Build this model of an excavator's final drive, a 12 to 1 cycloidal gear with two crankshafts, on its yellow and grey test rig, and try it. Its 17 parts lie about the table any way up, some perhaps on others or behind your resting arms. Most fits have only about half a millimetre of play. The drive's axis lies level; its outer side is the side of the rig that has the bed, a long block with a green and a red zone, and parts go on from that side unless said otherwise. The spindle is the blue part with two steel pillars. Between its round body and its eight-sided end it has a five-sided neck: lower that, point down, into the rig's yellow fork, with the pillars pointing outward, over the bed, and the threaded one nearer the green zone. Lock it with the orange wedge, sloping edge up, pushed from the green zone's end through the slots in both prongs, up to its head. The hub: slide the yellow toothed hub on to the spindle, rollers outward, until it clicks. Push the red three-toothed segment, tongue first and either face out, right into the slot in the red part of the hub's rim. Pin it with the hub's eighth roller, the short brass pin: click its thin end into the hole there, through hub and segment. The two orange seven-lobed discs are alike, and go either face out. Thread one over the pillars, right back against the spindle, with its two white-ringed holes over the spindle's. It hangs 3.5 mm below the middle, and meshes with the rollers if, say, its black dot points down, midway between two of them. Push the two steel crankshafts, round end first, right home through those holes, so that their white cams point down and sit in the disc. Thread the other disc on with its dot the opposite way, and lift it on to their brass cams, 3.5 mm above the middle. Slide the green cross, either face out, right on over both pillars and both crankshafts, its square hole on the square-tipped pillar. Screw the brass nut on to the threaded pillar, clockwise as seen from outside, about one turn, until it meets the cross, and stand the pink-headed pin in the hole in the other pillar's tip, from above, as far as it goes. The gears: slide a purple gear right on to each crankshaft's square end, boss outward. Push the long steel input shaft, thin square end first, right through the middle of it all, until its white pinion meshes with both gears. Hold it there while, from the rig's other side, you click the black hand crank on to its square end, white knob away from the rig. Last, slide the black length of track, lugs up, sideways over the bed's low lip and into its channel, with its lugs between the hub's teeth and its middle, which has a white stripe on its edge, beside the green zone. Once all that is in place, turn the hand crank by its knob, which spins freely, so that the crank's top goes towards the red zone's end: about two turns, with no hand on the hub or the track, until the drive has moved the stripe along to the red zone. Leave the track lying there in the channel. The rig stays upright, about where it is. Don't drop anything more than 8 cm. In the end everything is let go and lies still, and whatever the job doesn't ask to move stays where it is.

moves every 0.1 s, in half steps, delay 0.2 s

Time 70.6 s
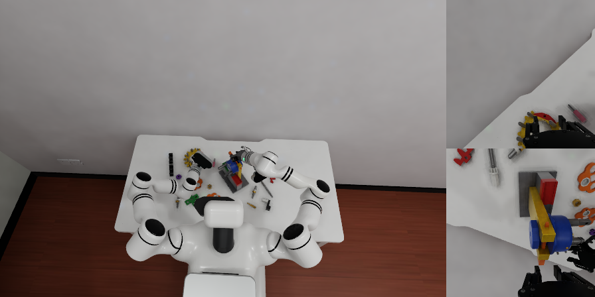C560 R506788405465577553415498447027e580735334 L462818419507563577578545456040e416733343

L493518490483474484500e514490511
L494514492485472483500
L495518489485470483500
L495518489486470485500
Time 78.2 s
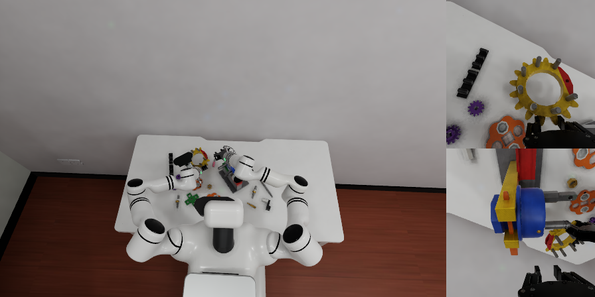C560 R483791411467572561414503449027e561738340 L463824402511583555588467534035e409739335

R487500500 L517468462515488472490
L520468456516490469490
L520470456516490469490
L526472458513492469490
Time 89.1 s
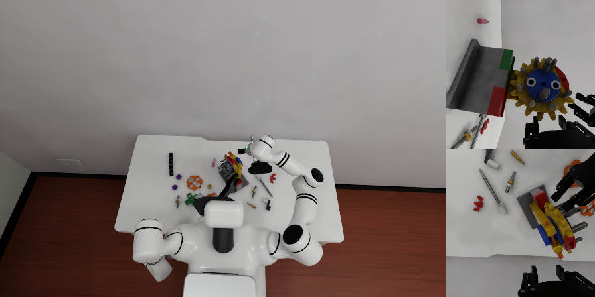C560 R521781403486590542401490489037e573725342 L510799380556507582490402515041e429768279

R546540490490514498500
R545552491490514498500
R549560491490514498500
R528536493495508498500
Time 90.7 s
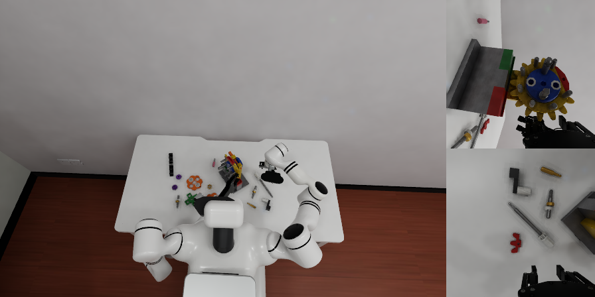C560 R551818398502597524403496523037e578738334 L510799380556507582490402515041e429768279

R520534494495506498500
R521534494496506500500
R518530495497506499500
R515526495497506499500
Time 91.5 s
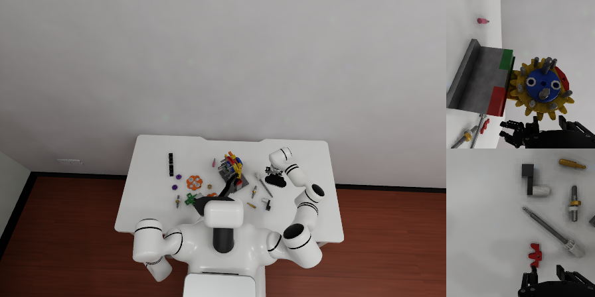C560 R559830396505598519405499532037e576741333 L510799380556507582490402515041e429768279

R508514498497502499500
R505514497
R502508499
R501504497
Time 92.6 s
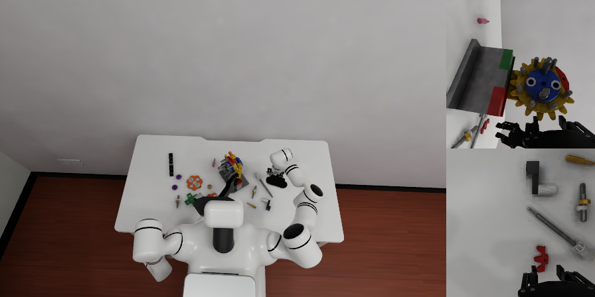C560 R562834395506598517406500534037e575742333 L510799380556507582490402515041e429768279

R497520504
R501522506
R500520504
R497510504
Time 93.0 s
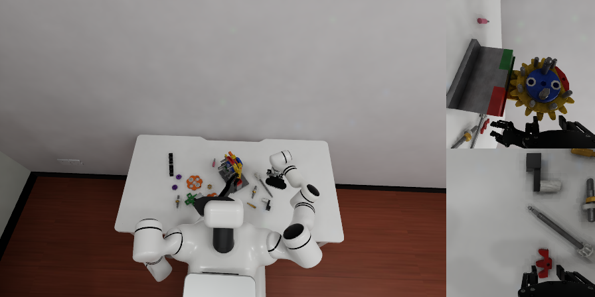C560 R562840396506598517406500534037e572743333 L510799380556507582490402515041e429768279

R496508502
R497512504
R496510502
R496510502
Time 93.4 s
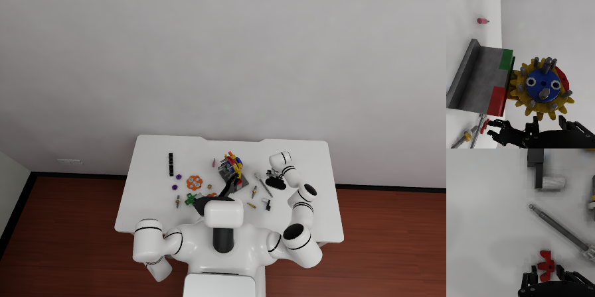C560 R562842396506598517406500534037e570743334 L510799380556507582490402515041e429768279

R497512504
R497508504
R495502503500500500492
R498502501500500500492
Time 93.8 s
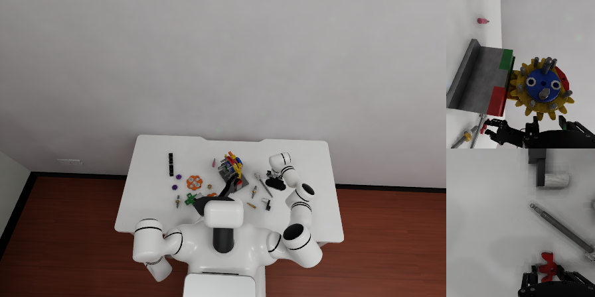C560 R562844397506598517406500534037e568744334 L510799380556507582490402515041e429768279

R498502501500500500465
R500500500500500500469
R500500500500500500471
R500500500500500500471
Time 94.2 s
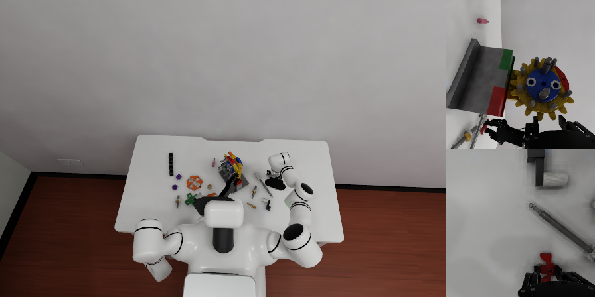C560 R562844397506598517406500534029e568743335 L510799380556507582490402515041e429768279

R500500500500500500471
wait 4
R500490500
R500478500
R504460500
R506448499
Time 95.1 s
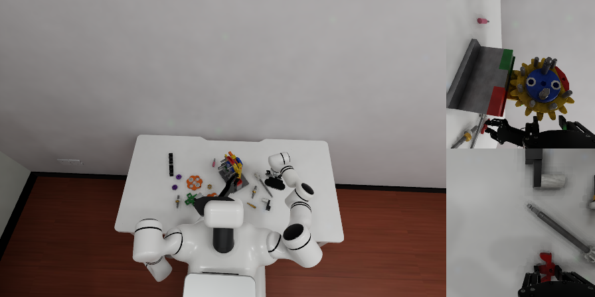C560 R561842397506598517406499534029e569743334 L510799380556507582490402515041e429768279

R507466501
R507490501
hold
hold
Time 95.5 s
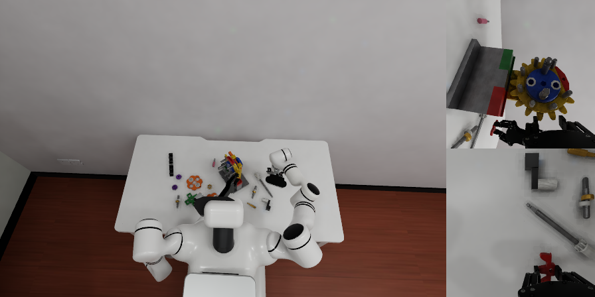C560 R562836397506598517406500534029e573742334 L510799380556507582490402515041e428768278

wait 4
L471498492
L443498482498500501500
L435508479492502511500
L443512480487504518500
R476496483 L452512486487502518500
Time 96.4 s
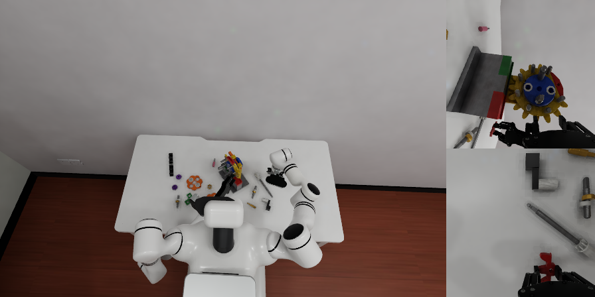C560 R562836397506598517406500534029e573742334 L503799377557510581492402517041e422766275

R451494466 L464514487486502516500
R441496458 L472512489486502516500
R460498471 L477508494490500512500
R458498470 L478510493488500513500
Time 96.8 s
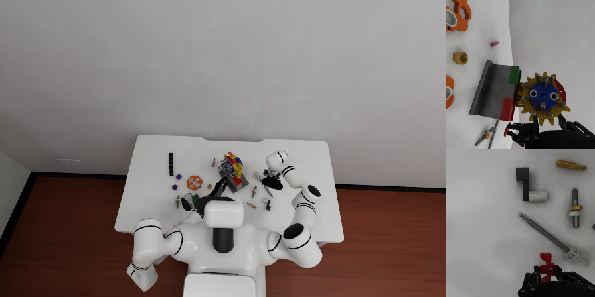C560 R555834393506598517406500535029e574743332 L496800375557522579503403525041e417763270

R451496465 L475512490487502518500
R438498458 L473508491487502518500
R459498472 L481506494490502512500
R457500473 L482508496490502512500
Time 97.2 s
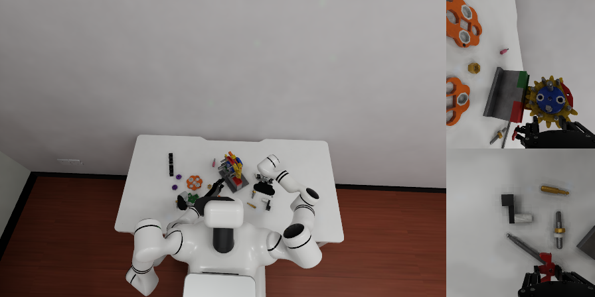C560 R544834385506598517406500535029e572747330 L491802373555537575515407534041e418762266

R450500467 L478510493486502516500
R434500459 L476508492486502516500
R457500473 L481504494490502512500
R455502474 L481506494490502512500
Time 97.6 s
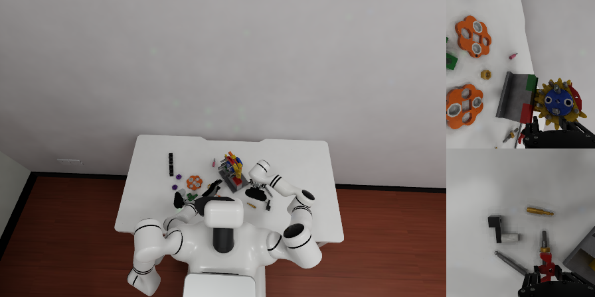C560 R534833378506598517406500535030e568749329 L487804372552549570525413542041e420762266

R446502469 L478506493488502515500
R431502461 L477506494487504518500e478508540
R454502476 L485502497490504512500e468504539
R454504476 L482504496492506515500
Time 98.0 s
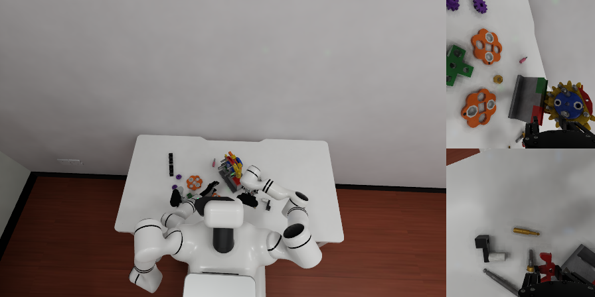C560 R524834371506598517406500535030e563752329 L483806370547560565533420550041e419764269

R444504470e467496510 L478508491488504515500
R431506461498496501490e460492514 L477506494488504515500e471502557
R452502477 L485502497490504512500e469498549
R454504476 L480504497492506515500
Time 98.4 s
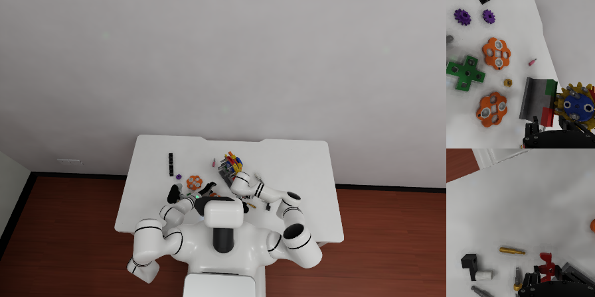C560 R514835365506598516406500535030e556753329 L479807368543569558542428556041e415764278

R444506470 L478506491488506515500
R432508463e450490508 L476506492486506516500e476492568
R453504474e468482516 L482504496490504512500e478490554
R471514488 L475506495488508515500
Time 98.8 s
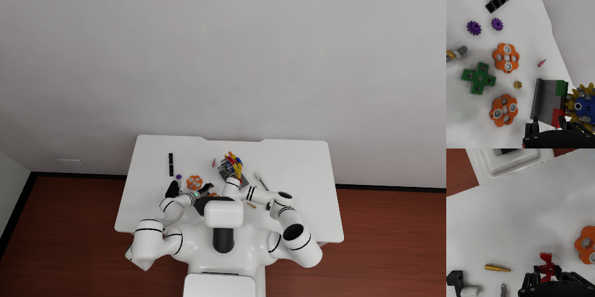C560 R503836359506599516406500535030e549752330 L475809367537578550551438560041e412764289

R481530494 L464512487478508523500
R486532494 L460510487475510526500
R492528497e491490509 L462510488474512524500
R498520501e497482515 L461510489474510524500
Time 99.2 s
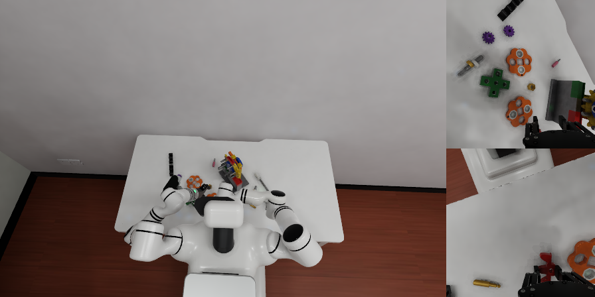C560 R499841357506599516406500534030e545751331 L469811364528589536562455564041e410761304

R498510505 L460510487474510524500
R500504504 L463508490478510523500
L467506492482510518500e501468551
Re497482515 L474504493485508514500e499470541
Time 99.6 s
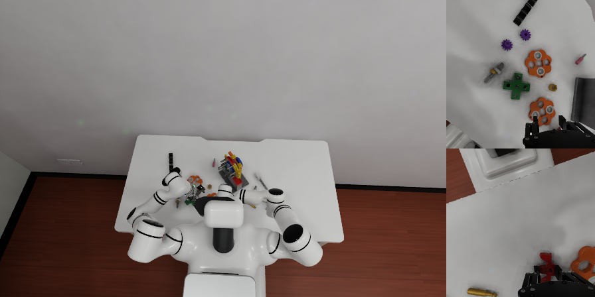C560 R499844357506599516406500534030e544749332 L461813361514598517572478565041e412756319

Re497478520 L483502497491504509500
R497498504 L487502497493502508500
L484504495491504509500
L484504495491504509500
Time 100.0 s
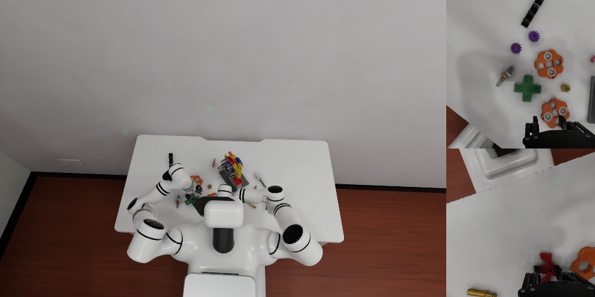C560 R499844357506599516406500534030e544748334 L458814360508599509576489564041e412752325

L484504495491504509500
Re496478518 L484504495491504509500e497476524
Re496476518 L487502496493504508500e494476523
L489500501
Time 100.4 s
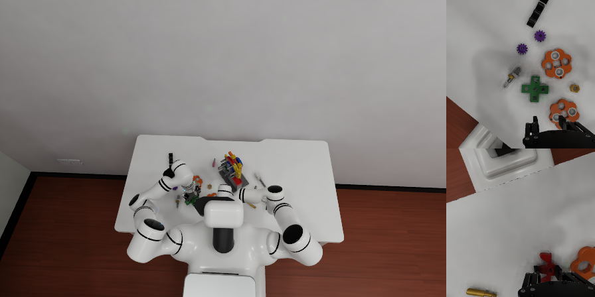C560 R499844356506599516406500534030e544747334 L455815358502600501578498563041e413750329

hold
hold
hold
hold
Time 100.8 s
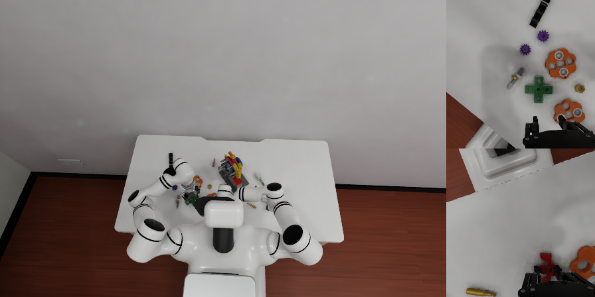C560 R499844357506599516406500533030e543745336 L454815358500600500579500562041e413748331

hold
hold
R500500500500500500514
R500500500500500500514
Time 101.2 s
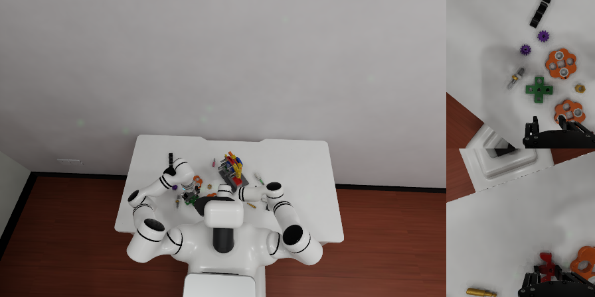C560 R499844357506599516406500534030e543745336 L454815358500600500579500562041e413748331

R500502500500500500512
hold
hold
hold
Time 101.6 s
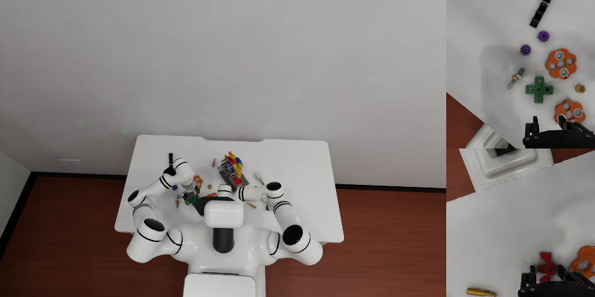C560 R499844357506598516406500534042e543744336 L454815358500600500579500562041e413748331

hold
R499496498
R499492498
R499488498
R500488500
R500472496e503474519
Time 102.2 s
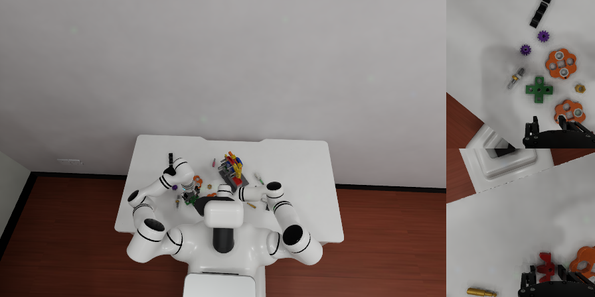C560 R499843356506599516406500533042e543744337 L454815358500600500579500562041e413748331

R499454494e504464525
R501468502
R503490505
hold
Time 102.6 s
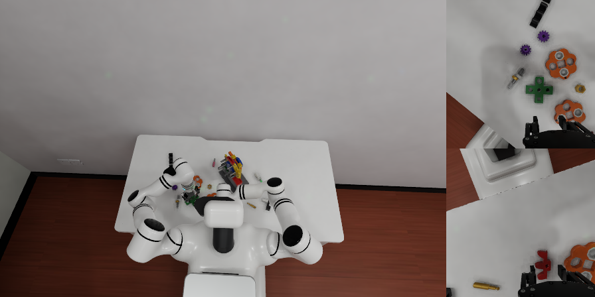C560 R498837355506599516406500533042e544740339 L454815358500600500579500562041e413748331

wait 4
R502472513
R505446527502500504500
R507434537505500504500
R510458524
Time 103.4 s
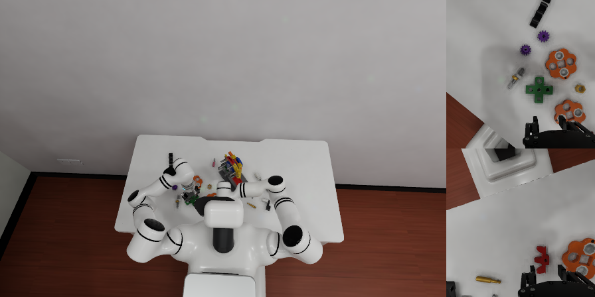C560 R498831358504599516406499534042e545737341 L454815358500600500579500562041e413748331

R507458523503498501500
R506444526504498503500 Le493488508
R507434537506500504500 Le491486509
R506458524 L500498504
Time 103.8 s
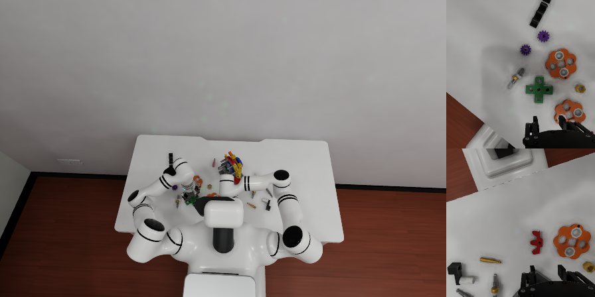C560 R500821363503598519406496533042e549731344 L454815358500600500579500562041e413747331

R506458524
R506446526502498504500
R507434537505498504500
R507458523
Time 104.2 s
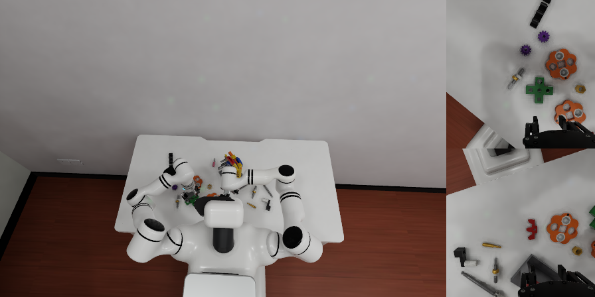C560 R501810368501598520406494532042e552725346 L454815359500600500579500562041e412746332

R506458524504500503500
R506444526
R509432536504500503500
R506458524 Le494490505
